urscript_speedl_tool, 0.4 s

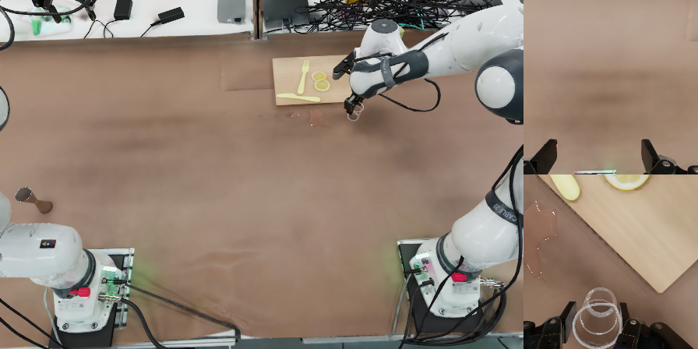R 322 979 744, 0 100 0, 68 0 73, 48. L -489 599 738, 5 98 -17, 100 -4 5, 85. Camera 1036, -1 90 44, 100 1 0

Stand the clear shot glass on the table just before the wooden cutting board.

speedl(in_tool([-0.002, 0.002, -0.005, 0.00, 0.00, 0.01]), a=5) # right
rq_move(42) # right
speedl(in_tool([0.000, 0.000, 0.000, 0.00, 0.00, 0.00]), a=5) # left
rq_move(0) # left
